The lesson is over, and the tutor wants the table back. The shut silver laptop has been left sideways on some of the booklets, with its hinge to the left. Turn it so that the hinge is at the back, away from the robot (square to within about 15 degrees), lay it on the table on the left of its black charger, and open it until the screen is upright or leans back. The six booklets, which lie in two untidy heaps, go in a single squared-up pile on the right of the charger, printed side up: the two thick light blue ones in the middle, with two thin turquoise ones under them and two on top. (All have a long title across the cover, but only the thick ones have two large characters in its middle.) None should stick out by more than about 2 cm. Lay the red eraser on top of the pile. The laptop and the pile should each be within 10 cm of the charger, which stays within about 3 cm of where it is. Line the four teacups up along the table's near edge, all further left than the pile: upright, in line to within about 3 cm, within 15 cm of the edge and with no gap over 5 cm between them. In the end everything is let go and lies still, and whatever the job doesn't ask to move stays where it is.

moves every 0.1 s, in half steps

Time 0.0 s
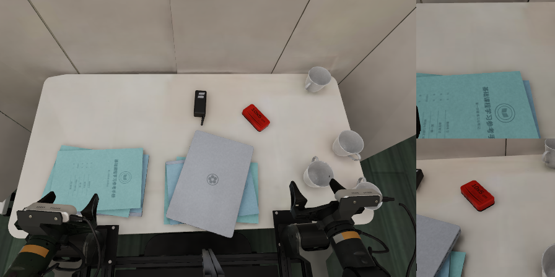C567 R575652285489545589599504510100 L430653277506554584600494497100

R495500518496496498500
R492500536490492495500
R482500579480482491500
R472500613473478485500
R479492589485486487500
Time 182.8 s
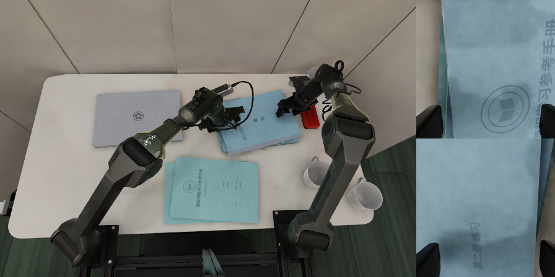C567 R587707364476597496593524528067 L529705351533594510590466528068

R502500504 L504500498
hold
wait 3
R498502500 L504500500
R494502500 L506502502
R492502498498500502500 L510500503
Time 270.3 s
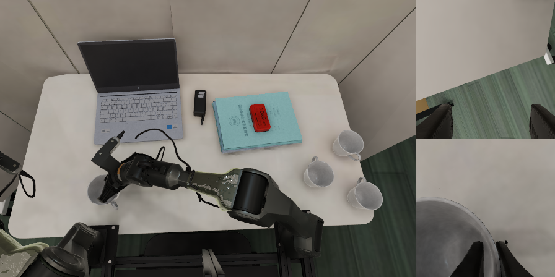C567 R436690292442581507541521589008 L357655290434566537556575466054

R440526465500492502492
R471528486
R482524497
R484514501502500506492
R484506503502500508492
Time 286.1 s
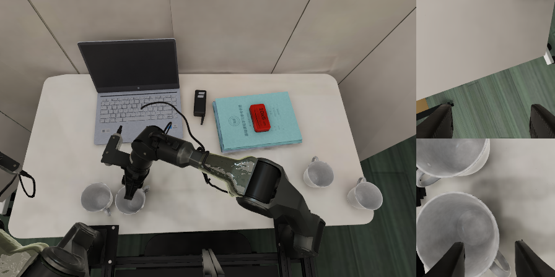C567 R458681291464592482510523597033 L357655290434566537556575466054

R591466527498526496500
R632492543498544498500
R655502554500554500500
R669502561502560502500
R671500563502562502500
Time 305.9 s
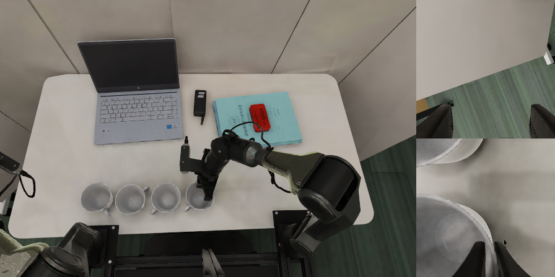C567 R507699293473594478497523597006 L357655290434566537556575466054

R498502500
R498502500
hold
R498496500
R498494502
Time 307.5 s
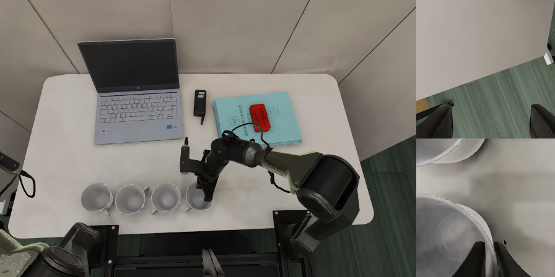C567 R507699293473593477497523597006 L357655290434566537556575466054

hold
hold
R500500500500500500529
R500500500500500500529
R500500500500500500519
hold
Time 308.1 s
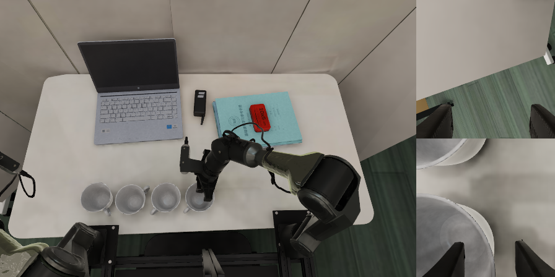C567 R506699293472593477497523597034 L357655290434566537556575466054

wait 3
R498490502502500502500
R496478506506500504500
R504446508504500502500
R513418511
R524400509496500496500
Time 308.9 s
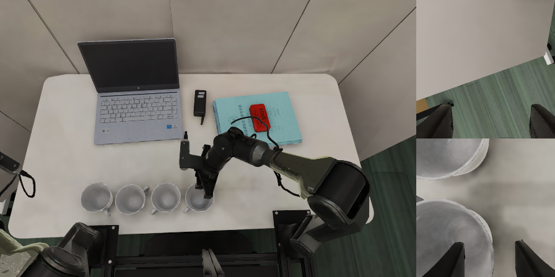C567 R505691294469593480496520598034 L357655290434566537556575466054

R530396508494500492500
R543420518494500492500
R556442531494500494500
R564462539498502496500
R562470541502500498500
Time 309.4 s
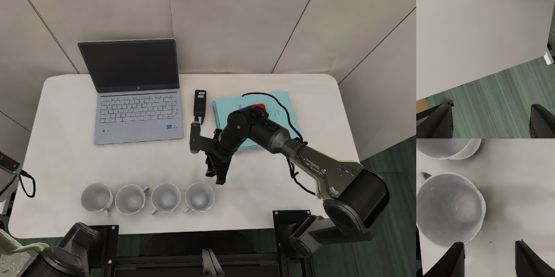C567 R514674301470593478498522597034 L357655290434566537556575466054

R548480531504500500500
R535486520506500500500
R520494509
R514498501
R510502499
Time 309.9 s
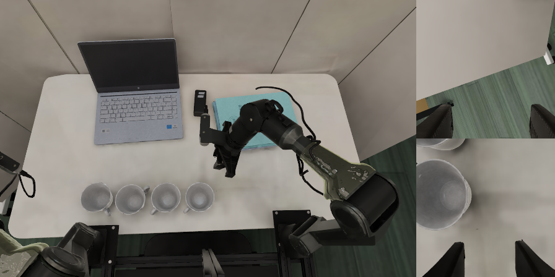C567 R518672305469593482499519598034 L357655290434566537556575466054

R510504497
R510504497
R508504496
R508504496
R506504496
R504502496
hold
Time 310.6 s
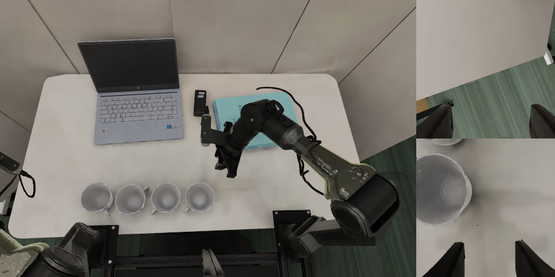C567 R519672305470593481499519598034 L357655290434566537556575466054

hold
hold
hold
hold
hold
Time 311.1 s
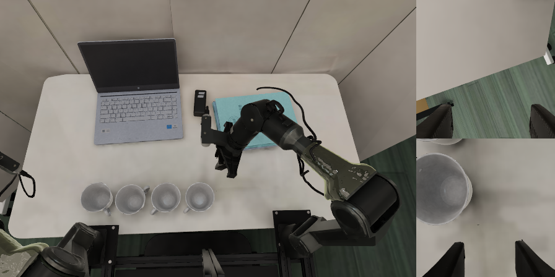C567 R520672304470593481499519598034 L357655290434566537556575466054

hold
hold
hold
hold
hold
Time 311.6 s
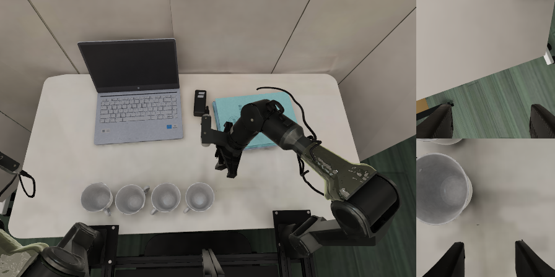C567 R520672304470593481499519598034 L357655290434566537556575466054

done
